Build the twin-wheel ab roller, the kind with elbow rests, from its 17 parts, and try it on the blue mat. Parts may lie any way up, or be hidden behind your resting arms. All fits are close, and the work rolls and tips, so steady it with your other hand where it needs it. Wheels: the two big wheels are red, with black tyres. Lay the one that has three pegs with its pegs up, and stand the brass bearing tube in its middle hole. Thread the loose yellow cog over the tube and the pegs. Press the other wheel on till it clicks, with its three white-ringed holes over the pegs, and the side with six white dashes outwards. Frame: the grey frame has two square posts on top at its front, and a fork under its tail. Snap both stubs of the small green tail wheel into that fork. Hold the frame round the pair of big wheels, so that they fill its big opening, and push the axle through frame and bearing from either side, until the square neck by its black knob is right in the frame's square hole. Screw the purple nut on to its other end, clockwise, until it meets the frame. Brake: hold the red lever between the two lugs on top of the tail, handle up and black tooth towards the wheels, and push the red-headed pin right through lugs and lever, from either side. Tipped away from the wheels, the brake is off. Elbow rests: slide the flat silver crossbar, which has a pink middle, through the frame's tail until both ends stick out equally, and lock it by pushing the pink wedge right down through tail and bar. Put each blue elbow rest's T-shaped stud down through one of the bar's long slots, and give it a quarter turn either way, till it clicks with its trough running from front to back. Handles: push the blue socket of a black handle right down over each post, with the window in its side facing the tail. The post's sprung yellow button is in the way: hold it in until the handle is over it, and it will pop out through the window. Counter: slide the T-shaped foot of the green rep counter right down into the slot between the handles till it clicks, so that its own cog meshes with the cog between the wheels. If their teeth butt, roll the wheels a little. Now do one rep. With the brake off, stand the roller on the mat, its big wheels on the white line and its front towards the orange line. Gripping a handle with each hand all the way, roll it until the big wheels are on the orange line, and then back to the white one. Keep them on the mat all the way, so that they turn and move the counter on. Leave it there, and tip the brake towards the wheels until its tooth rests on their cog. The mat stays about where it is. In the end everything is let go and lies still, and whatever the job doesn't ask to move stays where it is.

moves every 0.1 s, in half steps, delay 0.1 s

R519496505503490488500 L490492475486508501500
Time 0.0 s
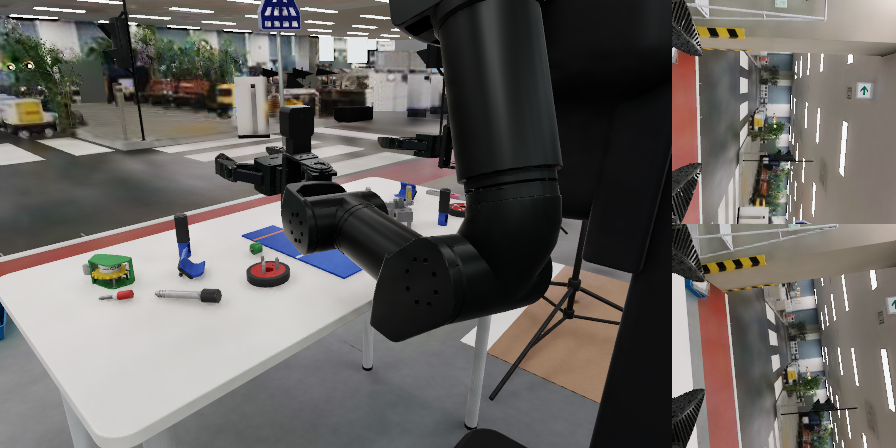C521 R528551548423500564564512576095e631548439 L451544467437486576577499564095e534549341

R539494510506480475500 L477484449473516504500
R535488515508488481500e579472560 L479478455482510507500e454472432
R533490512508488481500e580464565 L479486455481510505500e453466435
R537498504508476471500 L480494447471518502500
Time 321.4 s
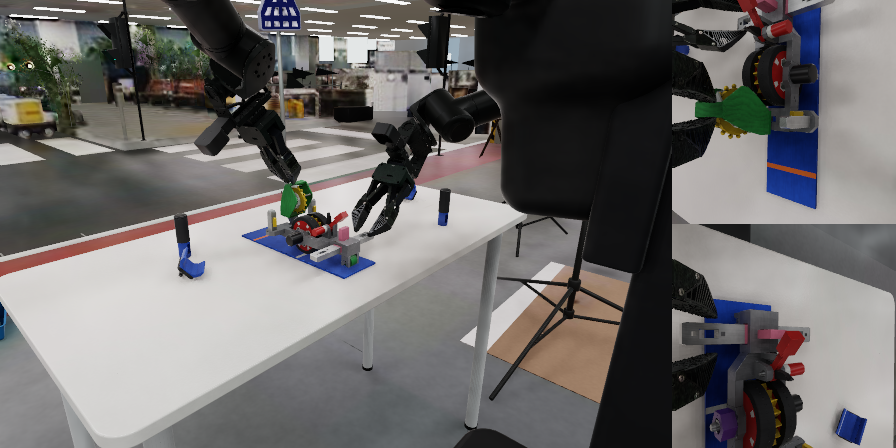C521 R513592475451571449427499568035e623509512 L476566489537584539426501567016e460472388

R495512491
R499508496500500497465
R503504498500500497465
R502502499500500500474
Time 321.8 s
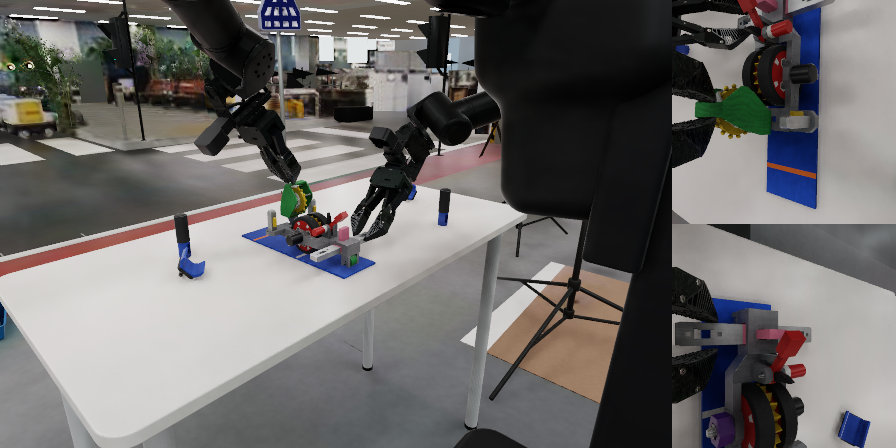C521 R512594474452571449427500568024e621511512 L476566489537584539426501567016e460472388

R502500499500500500480
R502500499500500500479
R502500499500500500479
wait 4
L499494498494502499490
L498488497488504502490
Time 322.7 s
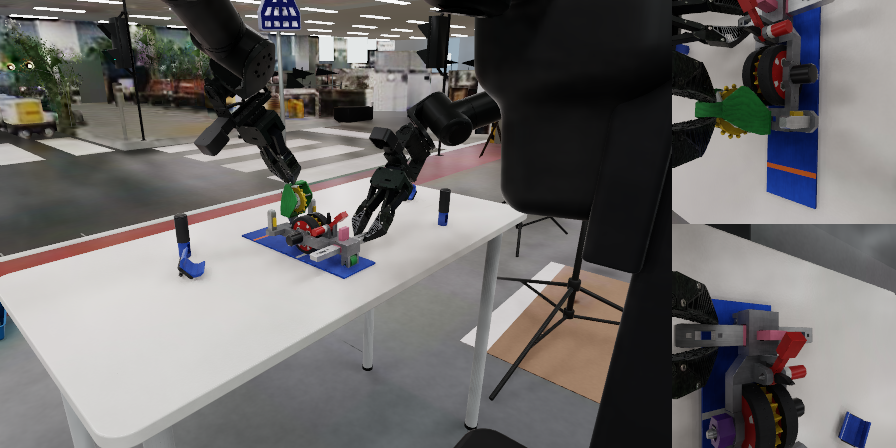C521 R512594474452571449427499568022e621511512 L476566489537585538426502567016e460472388

L497488500492504503490
L498494501
hold
hold
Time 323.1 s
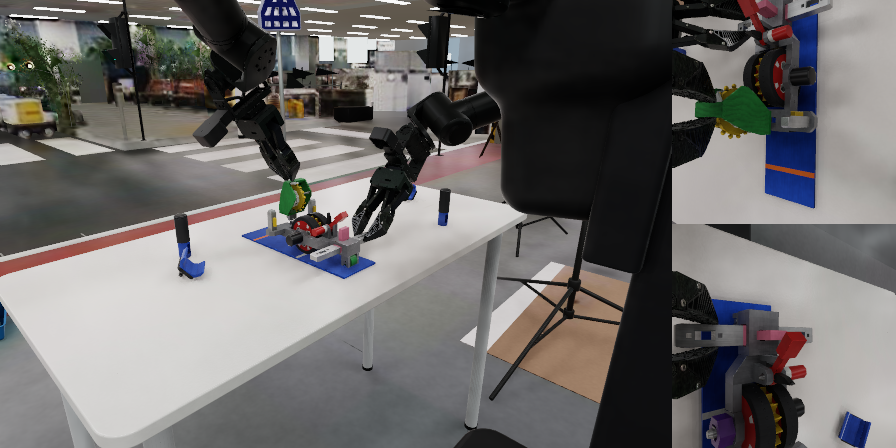C521 R512594474452571449427499568022e621511512 L475564489537586535427504568016e461470390

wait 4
L502502499
hold
L503504500
L503506500
L503510500
L502512499
L500512500
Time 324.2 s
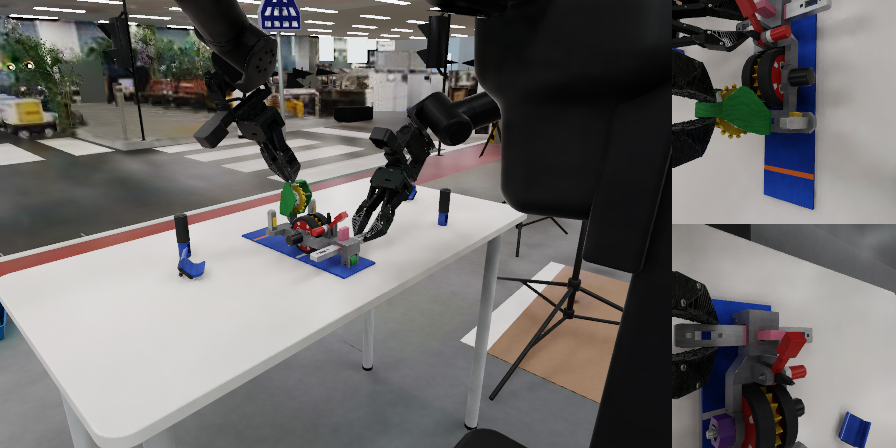C521 R512594474452571449427499568022e621511512 L476565489537587534427504569016e461471391

L500512500
L500510500
L500506500
hold
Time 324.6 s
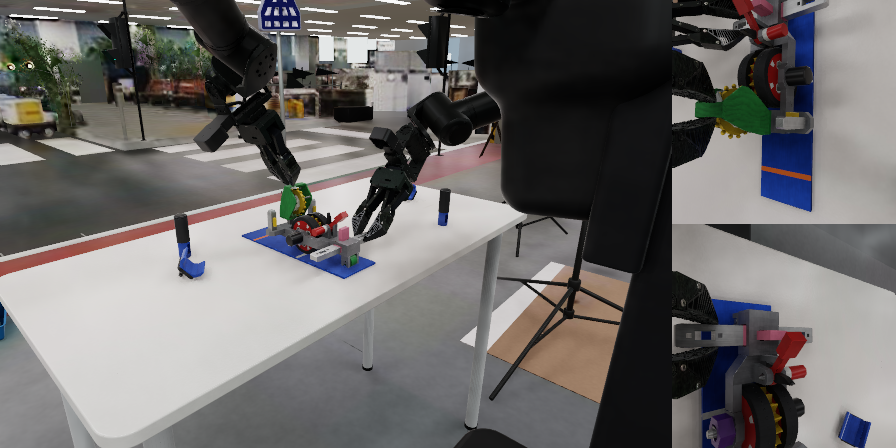C521 R512594474452571449427499568022e621511512 L476567489537587534427504569016e461472391

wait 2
L500508500
L499512498
L499516498
L498520497
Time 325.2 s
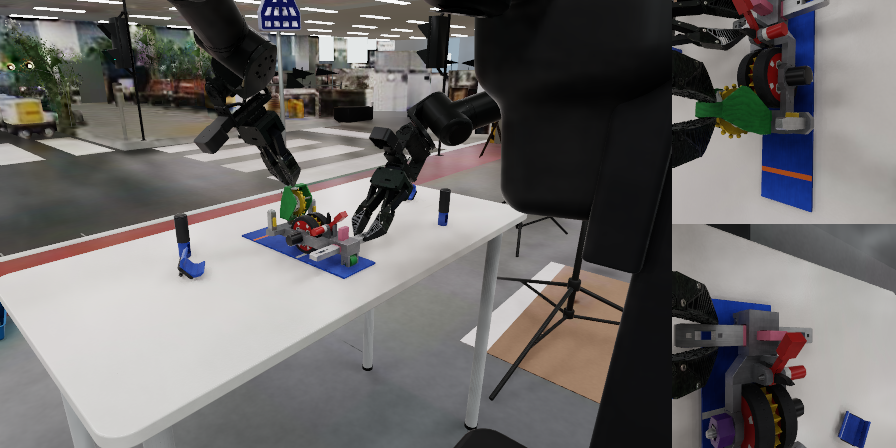C521 R512594474452571449427499568022e621511512 L476568489537586534427504569016e461472391

L497516500
L497516500
L499510498
L499504498
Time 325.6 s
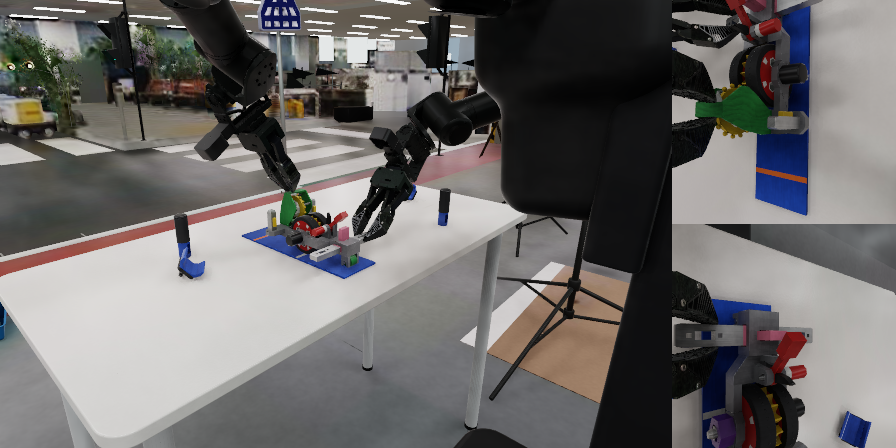C521 R512594474452571449427499568022e621511512 L476571489537586534428504569016e461474392

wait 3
L499504498
L499506498
L499506498
L499504498
L499504498
L499504498
L499504498
L499504498
L499504498
L499504498
L499504498
L499504498
L499504498
L499504498
L499504498
L499502498
L500500500
L500500500500500500514
L500500500500500500511
L500500500500500500509
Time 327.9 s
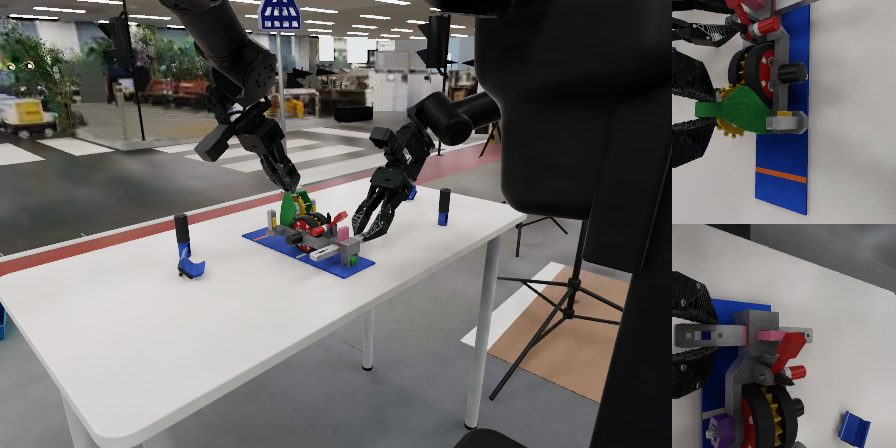C521 R512594474452571449427499568022e621511512 L475571489537586534427503569019e461474392

hold
hold
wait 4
L482464484498502504500
L464430467496506508500
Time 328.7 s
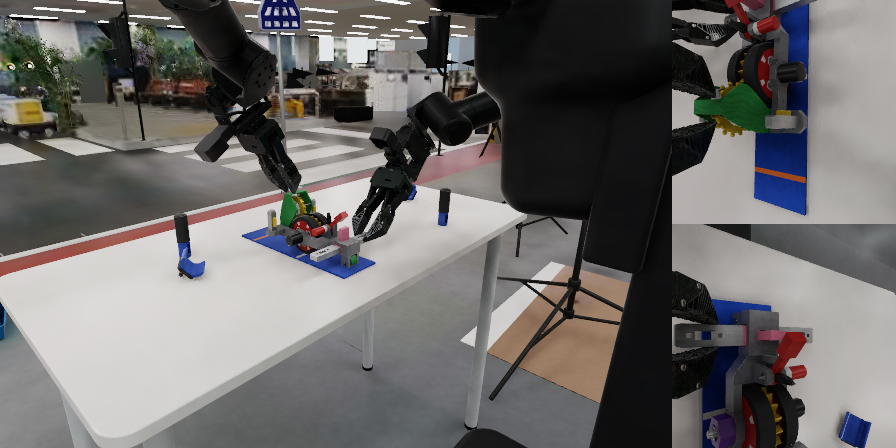C521 R512594474452571449427499568022e621511512 L475571488537587533428504569025e461473391

L444436465495512517540
L440468461492518522540
L457488468492514519533
L455500469492514519515
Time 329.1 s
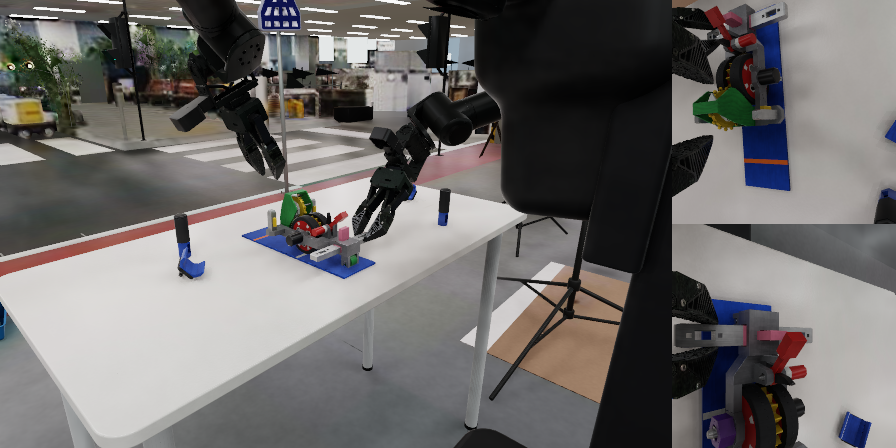C521 R512594474452571449427499568022e621511512 L465562480529592526434500575056e461466387

L449510461491518520506
L455512466492514516500
L455514469491512517500
L447520463489516522500
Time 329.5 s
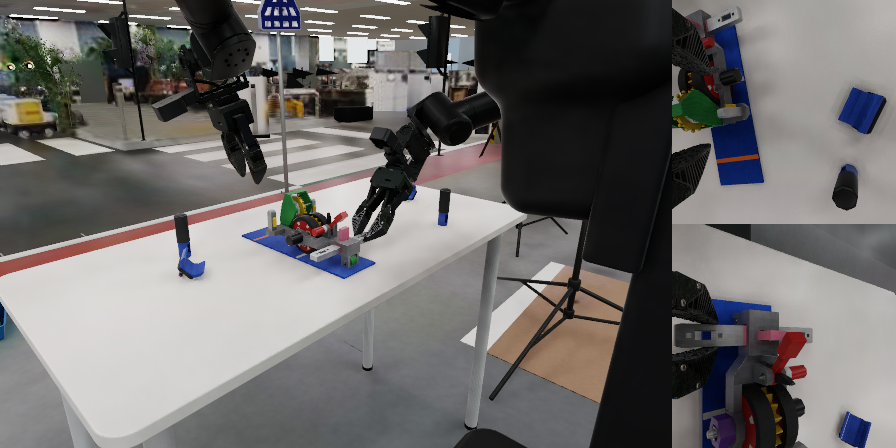C521 R512594474452571449427499568022e621511512 L456564473519597517442497582067e461463387

L458518470491514517500
L458520470492514516500
L450524466491518520500
L458522470491514517500
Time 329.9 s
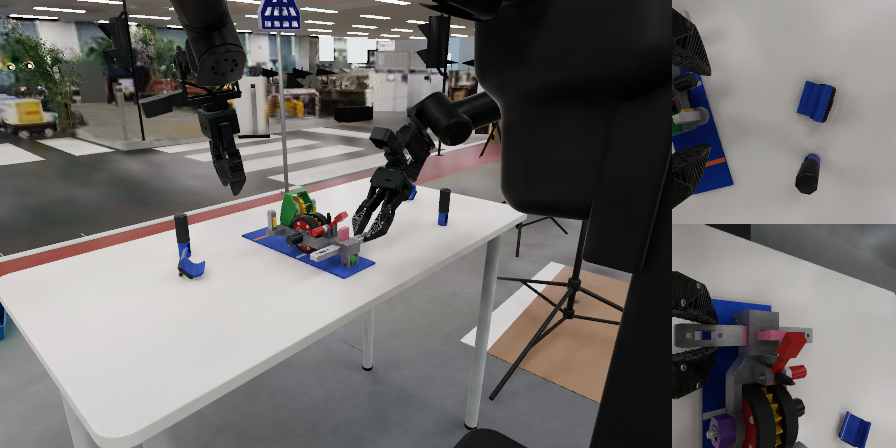C521 R512594474452571449427499568022e621511512 L446568466508599510452495588067e461463387

L459524471491514517500
L452530469491518520500
L459528471491514517500
L463532473491512517500
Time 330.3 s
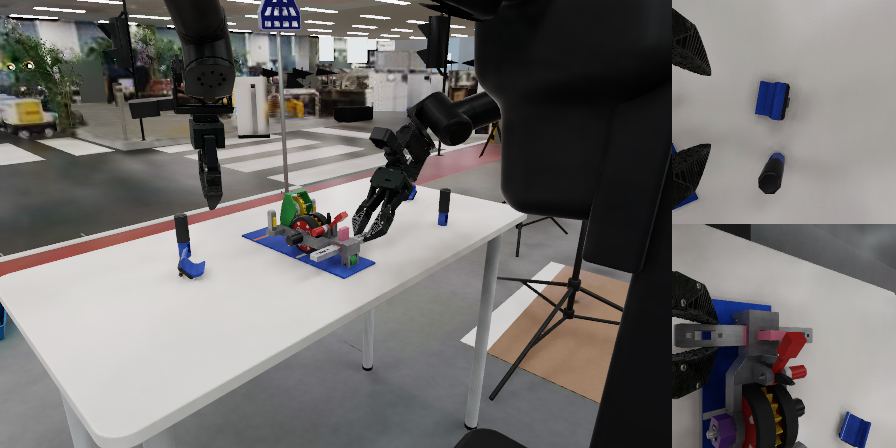C521 R512594474452571449427499568022e621511512 L437574460495600503463496593067e461463388

L462536474492514519500
L466536473491514517500
L483522482493508508500
L491522492497506505500
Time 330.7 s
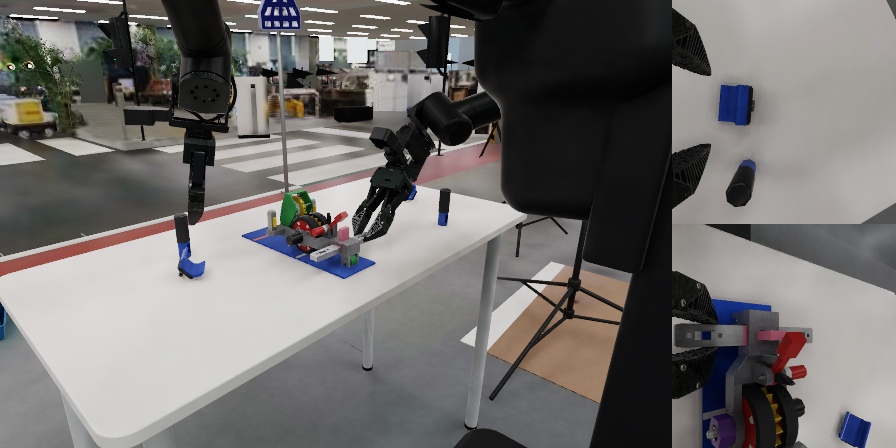C521 R512594474452571449427499568022e621511512 L430580455483599498471497596067e462464390

L486524496496508508500
L489526493495508507500
L492520496497506505500
L492516496498504504500
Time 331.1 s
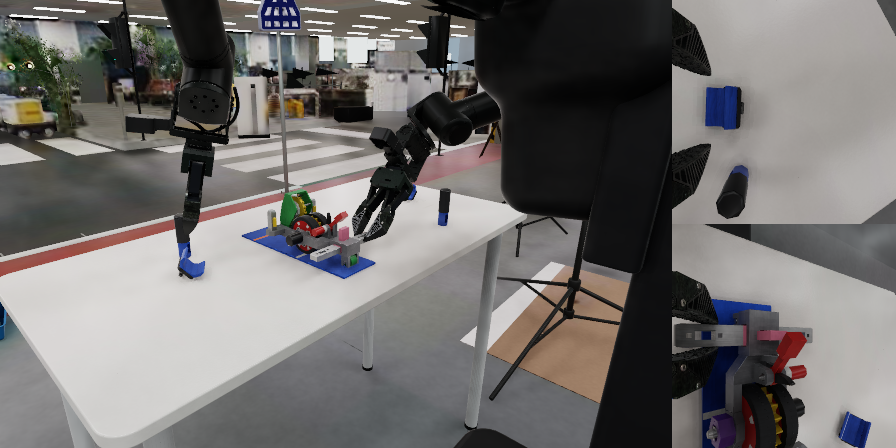C521 R512594474452571449427499568022e621511512 L427584454478598496476498597067e462466392

L495516497498504504500
L493514498498504504500
L494514499498504504500
L493514498499502506500e509498518
